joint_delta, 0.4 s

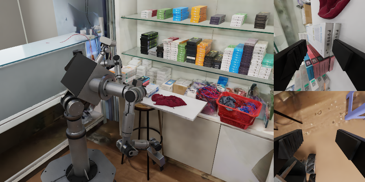R joints 119 -89 -60 -79 12 52 -10, 491 -394 -365, 26 2 -97, 2 -100 -2, 72. L joints -50 103 34 -84 -62 104 -52, 664 24 75, 83 27 -48, -46 -15 -88, 55. Base. Camera -417 -1339 928, 53 72 -44, 80 -60 0

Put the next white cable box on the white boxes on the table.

L489512473497500540508498 B500500500
